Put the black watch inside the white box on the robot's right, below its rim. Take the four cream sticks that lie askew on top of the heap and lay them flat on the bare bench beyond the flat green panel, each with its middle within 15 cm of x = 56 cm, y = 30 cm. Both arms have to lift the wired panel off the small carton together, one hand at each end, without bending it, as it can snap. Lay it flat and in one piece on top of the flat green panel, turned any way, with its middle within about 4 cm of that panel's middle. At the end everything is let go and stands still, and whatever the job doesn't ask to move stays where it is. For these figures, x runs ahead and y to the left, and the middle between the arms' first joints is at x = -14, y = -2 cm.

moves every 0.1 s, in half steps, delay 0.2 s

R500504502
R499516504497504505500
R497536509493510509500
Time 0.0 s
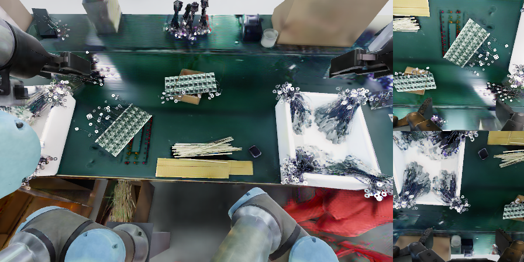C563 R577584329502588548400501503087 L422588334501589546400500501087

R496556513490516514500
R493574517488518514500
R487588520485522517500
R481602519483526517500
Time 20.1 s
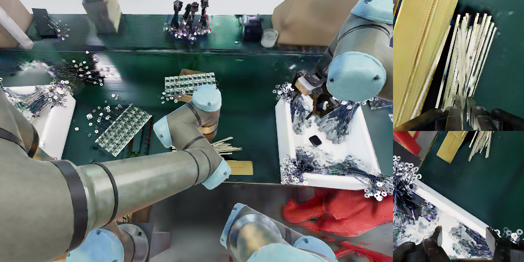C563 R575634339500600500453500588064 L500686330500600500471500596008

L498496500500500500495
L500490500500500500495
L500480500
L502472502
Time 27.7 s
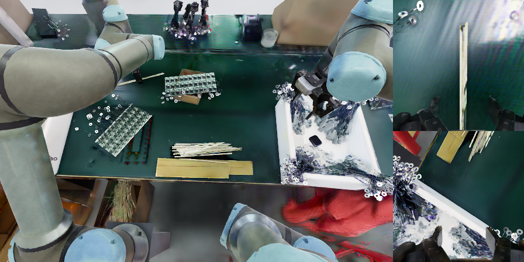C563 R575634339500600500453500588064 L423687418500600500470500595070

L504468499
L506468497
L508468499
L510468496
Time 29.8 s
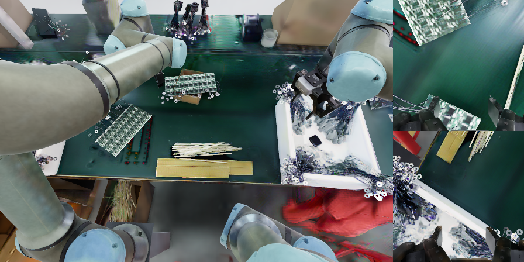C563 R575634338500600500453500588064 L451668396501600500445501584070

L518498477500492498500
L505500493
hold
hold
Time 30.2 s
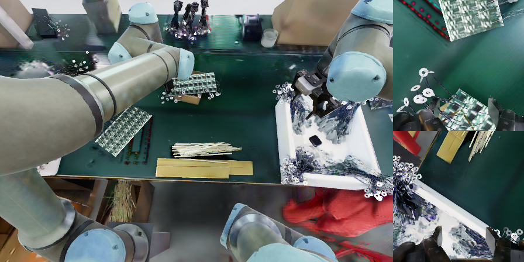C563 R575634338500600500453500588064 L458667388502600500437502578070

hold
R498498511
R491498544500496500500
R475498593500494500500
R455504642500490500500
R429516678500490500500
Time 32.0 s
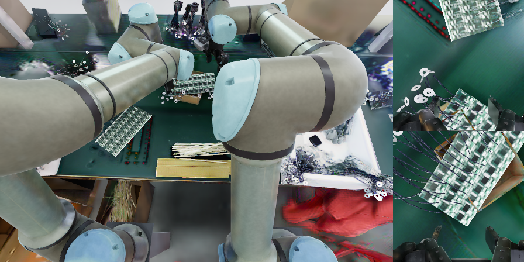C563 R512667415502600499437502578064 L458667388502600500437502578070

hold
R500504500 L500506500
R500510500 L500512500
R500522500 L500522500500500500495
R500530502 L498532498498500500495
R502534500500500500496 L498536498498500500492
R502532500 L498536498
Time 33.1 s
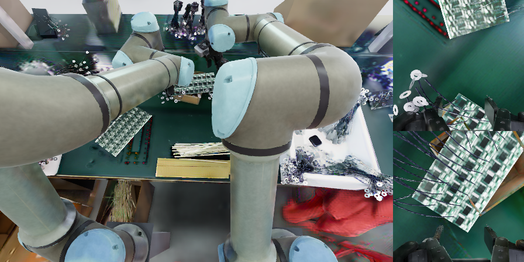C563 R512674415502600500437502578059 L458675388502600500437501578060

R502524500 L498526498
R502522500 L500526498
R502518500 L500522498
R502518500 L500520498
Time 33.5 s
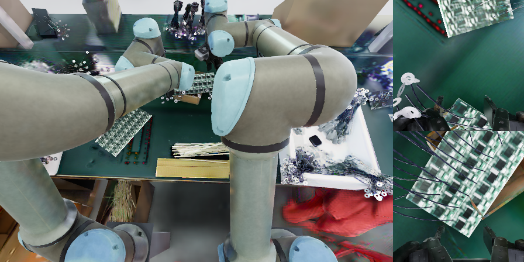C563 R513679415502600500437501578058 L458679388502600500437501577059

R502512500 L500512498
R502506500 L499510496
R502498500500500500460 L499502496498500500460
R502496500500500500460 L500500498498500500460
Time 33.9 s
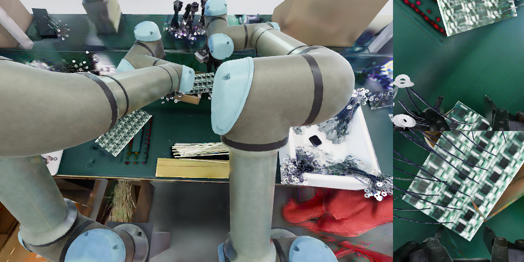C563 R513681415502600500437502578058 L458681388502600500437501577059

R502492500500500500460 L500494500500500500460
R500488500500500500473 L500490500500500500476
R494482499498500502483 L504484501502502498487
R494480499498500502483 L504482499500502498488
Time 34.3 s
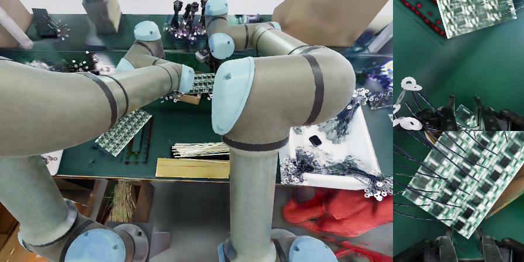C563 R514681415503600500437502578033 L457681388501600499437501577028

R494478499500500502484 L504480501500502498489
R496478499 L504478501
R496476499 L504478501
R496478499 L504478501
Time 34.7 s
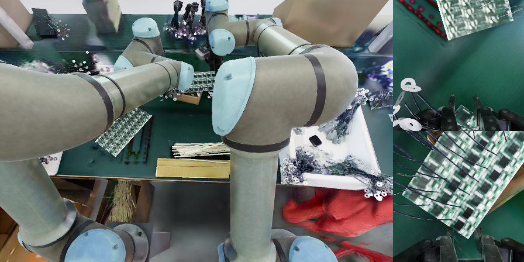C563 R513678415502600499437502578032 L457678387502600499437502578027

R496484499 L506484501
R496488499 L507488503
R496494499 L504494501
R496496499 L504496501
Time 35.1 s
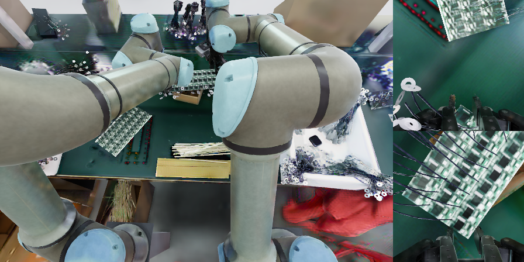C563 R513674415502600500437502578032 L457675387502600499437502578027

R494498499 L504498501
R496498499 L506500501
R496498499 L506500501
R496500499 L504500501
R496500499 L504500501
R496498499 L506500501
R496498499 L506500501
R496500499 L504500501
R496500499 L504500501
R494500499 L506500501
R496500499 L506500501
R491500493 L500500498
R486500490 L495500495
R477500484 L486500488
R471498483 L482498487
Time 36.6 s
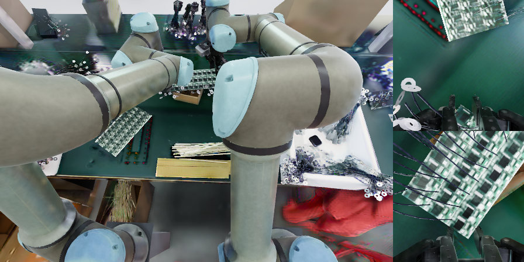C563 R513674415502600500438502578032 L457674387502600499437502578026

R468498479500502500490 L477498484
R468498479 L477498484502502500490
R468498477 L477500484
R468498477 L477500484
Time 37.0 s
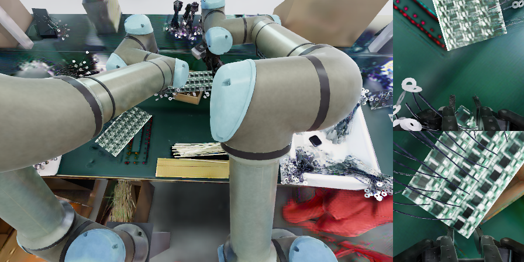C563 R509674412503600500438502579031 L452674384502600499437502578026

R468498477500502502490 L477500486
R468500477 L477500484500504500490
R466500477 L477500484
R466498477 L477500484
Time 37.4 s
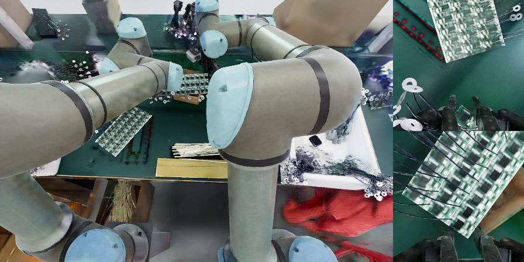C563 R505674408503600500439502579031 L448674381502600499438502578025

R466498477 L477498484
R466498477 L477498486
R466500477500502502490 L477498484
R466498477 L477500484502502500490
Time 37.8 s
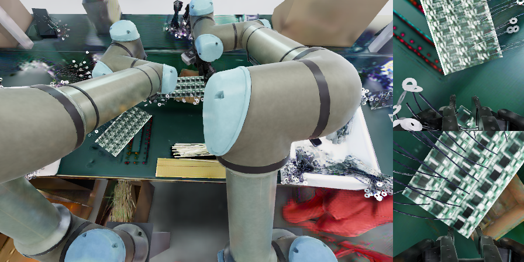C563 R500674405502600500439502580030 L443674378501600499439502579025

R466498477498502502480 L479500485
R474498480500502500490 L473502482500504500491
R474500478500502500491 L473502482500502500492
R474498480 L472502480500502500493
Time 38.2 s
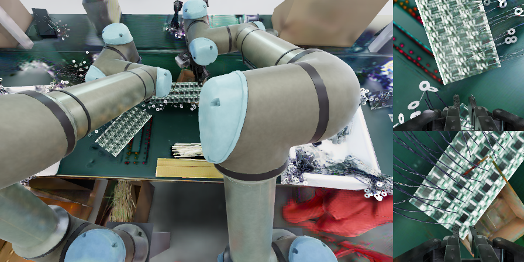C563 R495674401502600499440501580012 L439674375502600500439501579014

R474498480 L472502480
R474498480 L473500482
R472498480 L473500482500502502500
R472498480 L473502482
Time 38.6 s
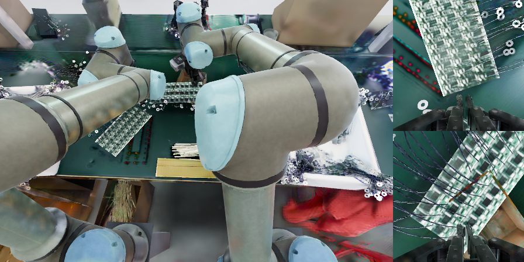C563 R490674397502600500441501581007 L434674372502600500440501580007

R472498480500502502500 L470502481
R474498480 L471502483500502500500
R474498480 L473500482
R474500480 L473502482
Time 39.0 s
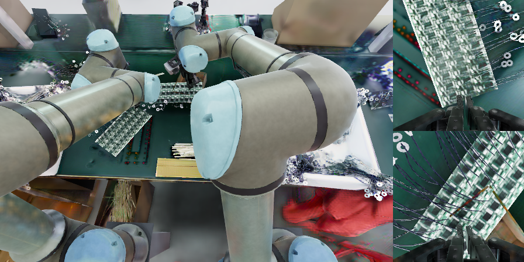C563 R485674394501600499441501581007 L429674369501600500441501581007

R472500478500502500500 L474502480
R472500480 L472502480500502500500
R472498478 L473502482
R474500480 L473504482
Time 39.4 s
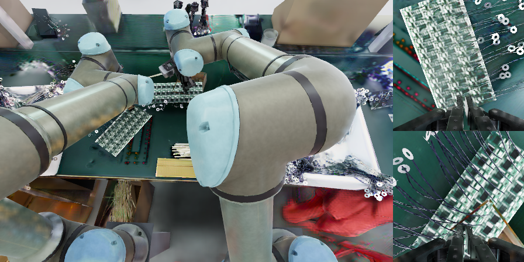C563 R480674389501600499442501582007 L423674366501600500441501581007

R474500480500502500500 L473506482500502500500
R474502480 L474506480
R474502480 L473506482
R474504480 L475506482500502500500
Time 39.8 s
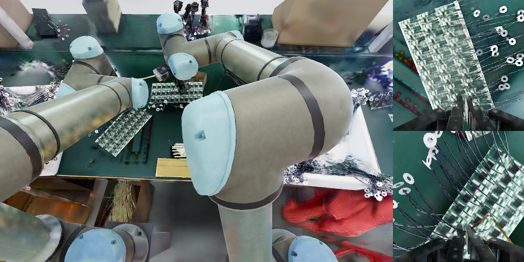C563 R476675386501600499443501582007 L419674363501600500442501582007

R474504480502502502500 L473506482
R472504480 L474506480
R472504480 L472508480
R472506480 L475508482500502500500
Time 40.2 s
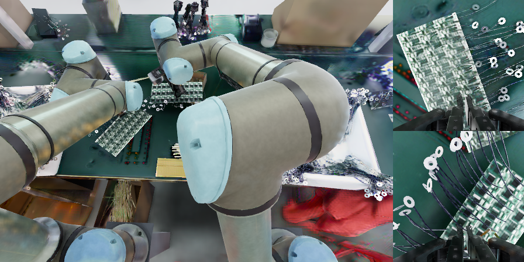C563 R472676383501600500444501583007 L414675360501600500443501582007

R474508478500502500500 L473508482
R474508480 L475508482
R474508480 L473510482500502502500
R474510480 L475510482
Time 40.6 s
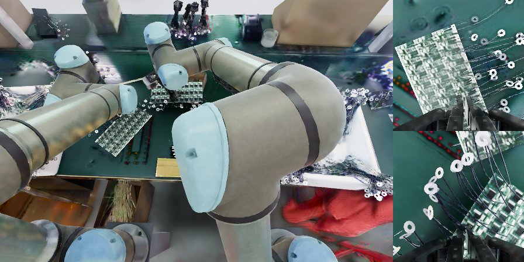C563 R467676379501600500444500583007 L409676357501600500444500583007

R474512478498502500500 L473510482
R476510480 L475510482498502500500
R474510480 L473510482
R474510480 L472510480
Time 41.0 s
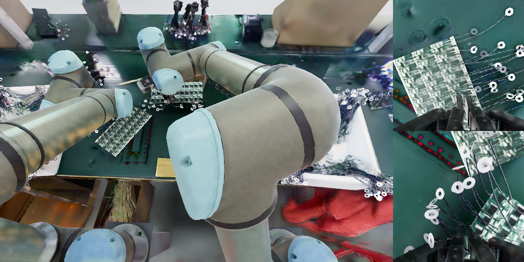C563 R462678375500600500445501584007 L404678354500600500444500583007

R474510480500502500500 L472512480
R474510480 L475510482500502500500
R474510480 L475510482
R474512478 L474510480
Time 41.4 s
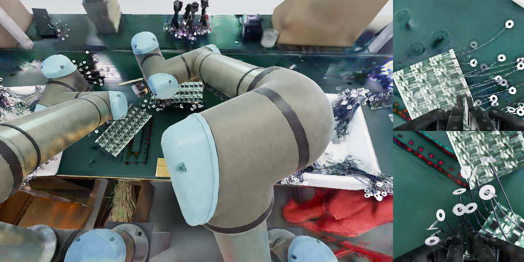C563 R458679372500600500446501584007 L400679351500600500445500584007

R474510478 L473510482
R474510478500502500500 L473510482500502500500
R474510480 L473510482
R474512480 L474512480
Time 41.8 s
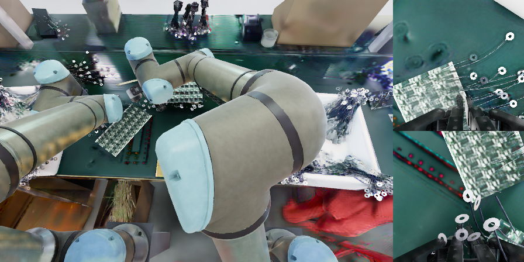C563 R453681369500600500446501584007 L395680348500600500446500584007

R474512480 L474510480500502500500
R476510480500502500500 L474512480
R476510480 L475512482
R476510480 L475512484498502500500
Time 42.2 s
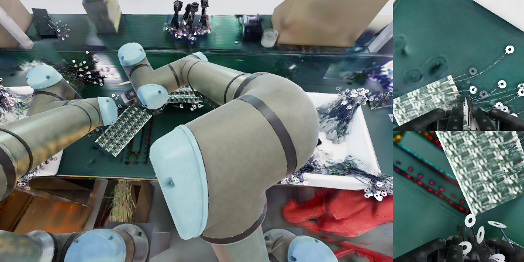C563 R449682365500600500447500585007 L390682345500600500447500585007

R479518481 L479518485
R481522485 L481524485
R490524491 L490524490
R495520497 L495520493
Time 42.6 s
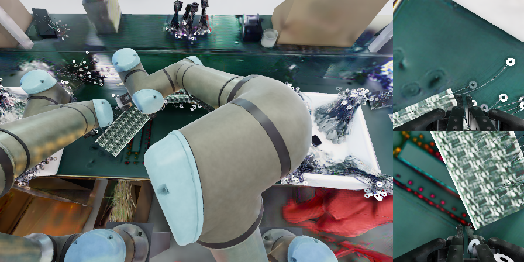C563 R444685362500600500448500585007 L386684342500600500447500585007

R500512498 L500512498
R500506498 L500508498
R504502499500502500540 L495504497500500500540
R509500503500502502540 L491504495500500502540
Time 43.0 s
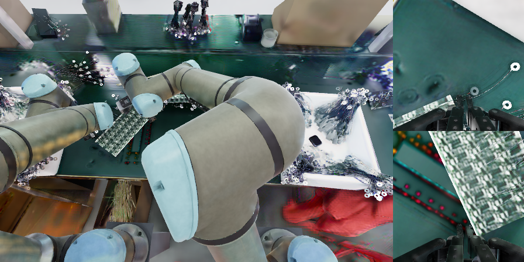C563 R444687361500600500448500585007 L385686341500600500447500585007

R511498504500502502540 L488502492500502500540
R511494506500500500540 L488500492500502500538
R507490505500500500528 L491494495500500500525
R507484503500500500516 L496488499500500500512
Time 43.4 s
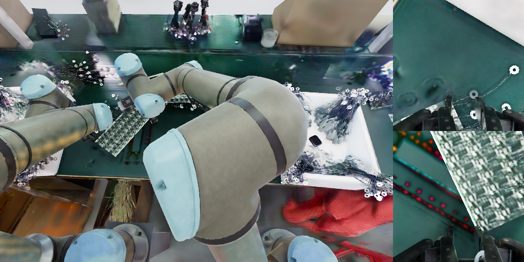C563 R445687361500600500448500586044 L384687341500600500448500585048

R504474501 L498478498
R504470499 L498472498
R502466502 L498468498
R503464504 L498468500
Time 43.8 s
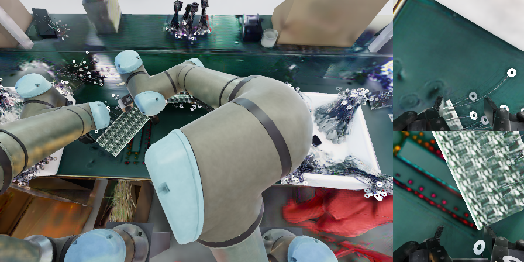C563 R446685362500600500448500586059 L383684340500600500448500585060

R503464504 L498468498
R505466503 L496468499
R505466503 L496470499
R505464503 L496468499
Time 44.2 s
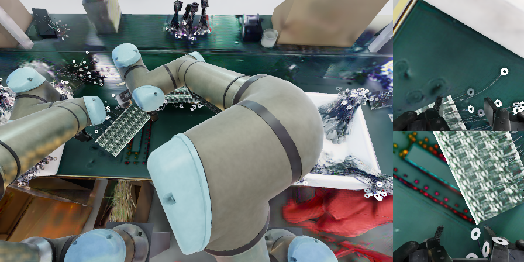C563 R446679362500600500448500586059 L382678340500600500448500585060

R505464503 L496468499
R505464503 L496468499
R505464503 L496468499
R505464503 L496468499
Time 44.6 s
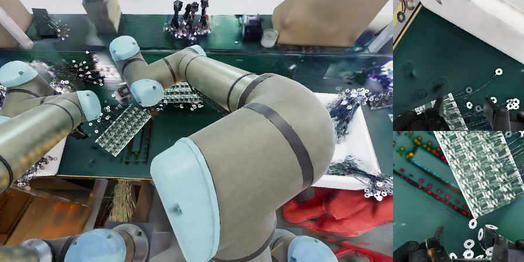C563 R447673362500600500448500586059 L382672340500600500448500585060

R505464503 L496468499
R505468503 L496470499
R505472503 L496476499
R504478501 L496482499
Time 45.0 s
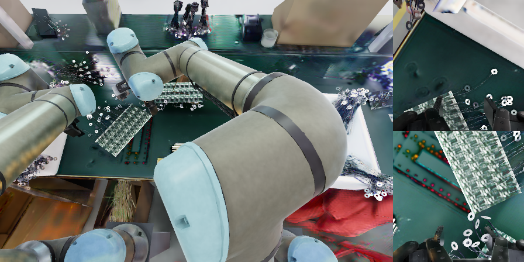C563 R448667362500600500448500586059 L381666340500600500448500585060

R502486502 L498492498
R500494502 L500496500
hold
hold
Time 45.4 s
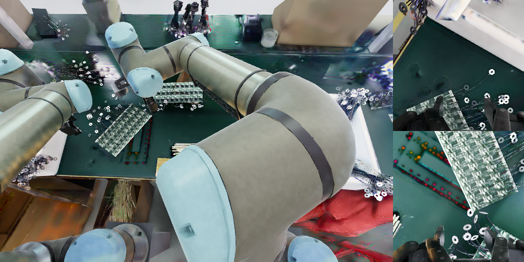C563 R448664362500600500448500586059 L380663340500600500448500585060

hold
R525496526
R589488584500498498500
R680478652500496498500
R759470687499494496500
R685480625
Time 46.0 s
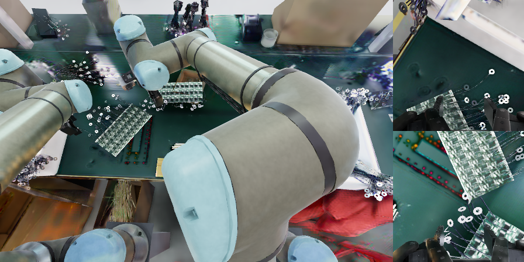C563 R458662372500600500448500585059 L381663340500600500448500585060

R694480605
R691482587500496498500
R701480586
R593494535
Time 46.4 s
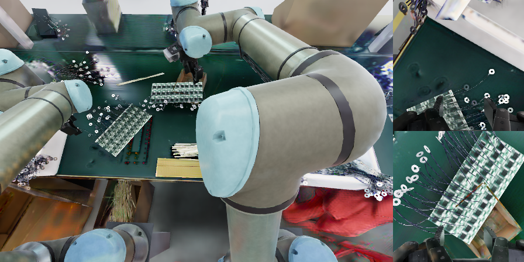C563 R495658396502600500446501584059 L381663340500600500448500585060

R524500508
hold
hold
hold
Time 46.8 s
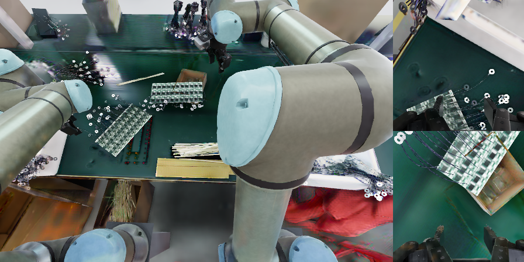C563 R514656404502600500445501583059 L381663340500600500448500585060

L515502526500506500500
L563506595500524500500
L634514678500546500500
L706528731500564500500
L650522653500544500500
L669532636500544500500
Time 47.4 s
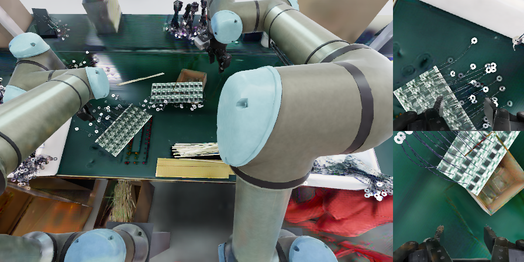C563 R514656404502600500445502583059 L396665360500600500464500593060

L676536614500542500500
L688538614500544500500
L589520546500520500500
L522506510
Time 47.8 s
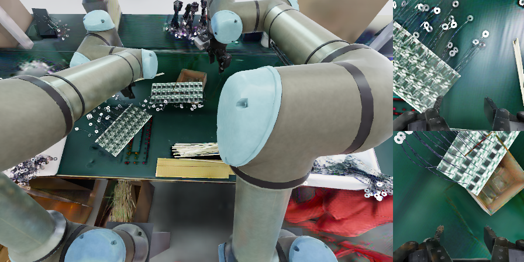C563 R514656404502600500445502583059 L429671387500600500494500600060

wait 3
L498506500
L498510500
R500502500 L498520500
L500528498
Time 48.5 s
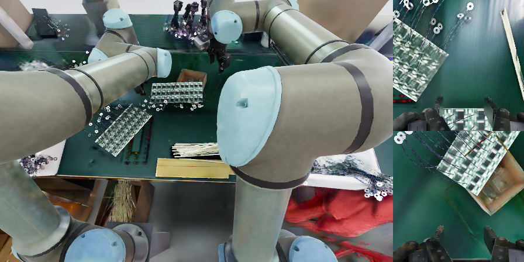C563 R514656404502600500445502583059 L436673390500600500499500600060

L500532498
R500502500 L500532498
R500504500 L502530500500500500505
R500506500 L502532500500498500505
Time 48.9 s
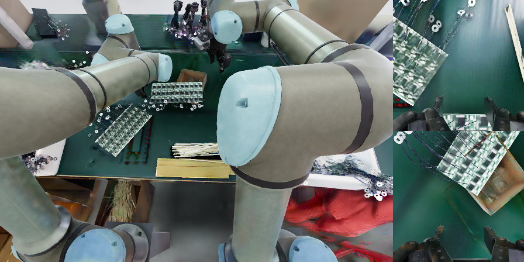C563 R514657404502600500445502583059 L436678390500600500499500600060

R500506500 L508522501500498500505
R500506500 L512512500
R500506500 L516502501
R500506500 L516502501
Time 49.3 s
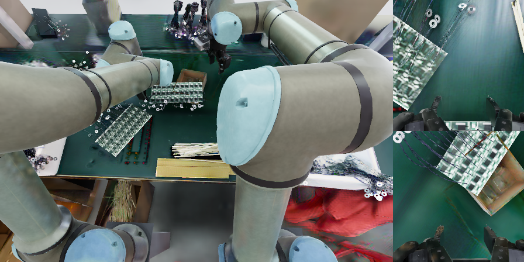C563 R514657404502600500445502583059 L436682390500600500498500600065

R500506500 L518500501
R500506500 L519500503
R500508500 L519498505
R500508500 L519500505
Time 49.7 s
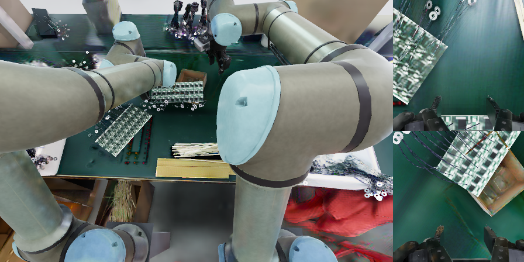C563 R514658404502600500445502583059 L439683390500600500498500600065

R500508500 L521498503
R500506500 L521500503
R502506500 L519498503
R502506500 L519498505
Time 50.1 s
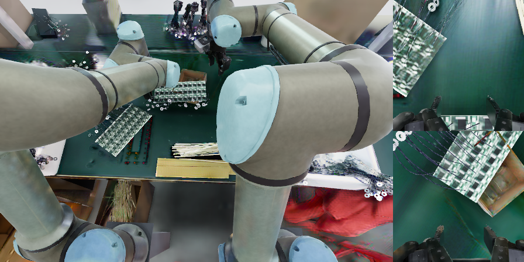C563 R514660404502600500445502583059 L442683391500600500498500600065

R502508500 L519500503
R500508500 L521500505
R500506500 L519500503
R502506500 L521498505
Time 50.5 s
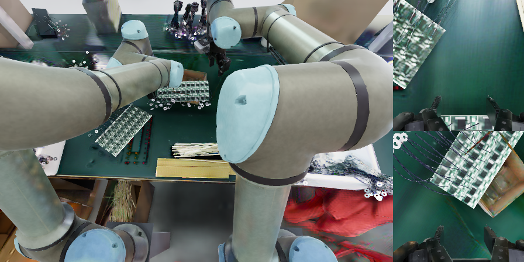C563 R514661404502600500445502583059 L446683391500600500498500600065

R502506500 L519500503
R502508500 L521500503
R500506500 L519500503
R502508500 L521498503
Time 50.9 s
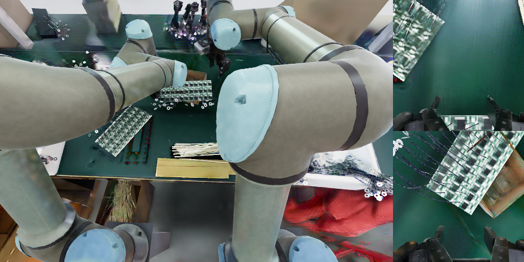C563 R514662404502600500445502583059 L449683392500600500498500600065

R502506500 L517498503
R502508500 L517500503
R500506502 L504500501
R502508502 L494500501
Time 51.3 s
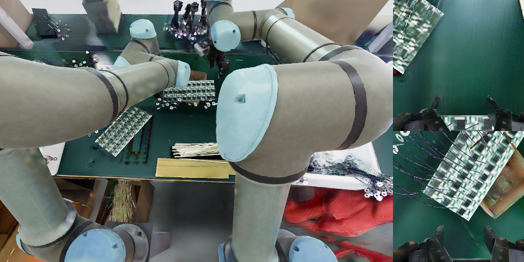C563 R514663404502600500445502583059 L452683392500600500498500600065

R502506502 L486488500
R502506502 L488478500
R502506500 L494468499
R502506500 L498464500
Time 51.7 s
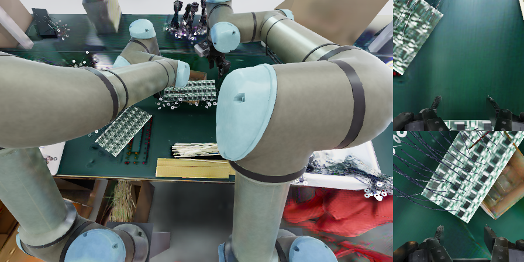C563 R514664404502600500445502583059 L451682392500600500498500600065

R502506500498500500505 L502464498
R502506502500500500505 L505464495500498500500
R502506502500500500505 L508470488500482500500
R502504502 L512474486500468500500
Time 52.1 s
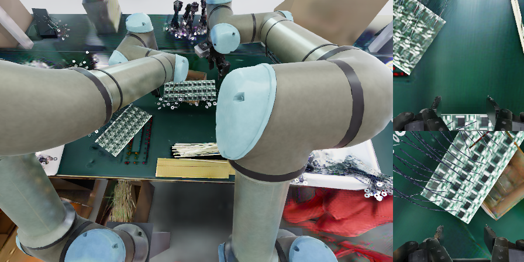C563 R514665404502600499445502583062 L450677392500600500498500600065

R502502500 L508484488500472500500
R502504500 L508488486500478498500
L508488486500480498500
L511486484500476498500
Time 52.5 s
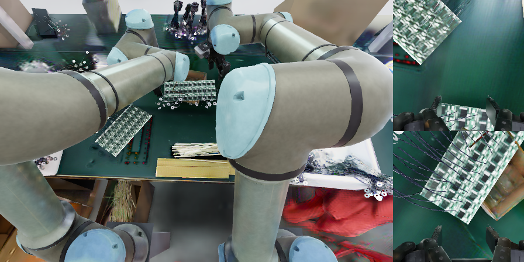C563 R514666404502600499444502583065 L452673389500600499483501599065

R502502502 L509490490500484500500
L506492489500486500500
L506492489500486500500
R500500500 L508490488500484500500
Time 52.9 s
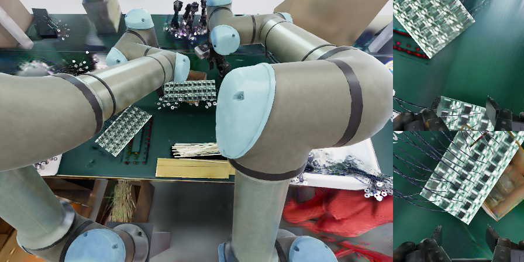C563 R514666404502600499445502583065 L453671387501600499471501596065

L507490491500486498500
L507492491500488498500
R500500500 L505492491500488498500
L505492491500490500500
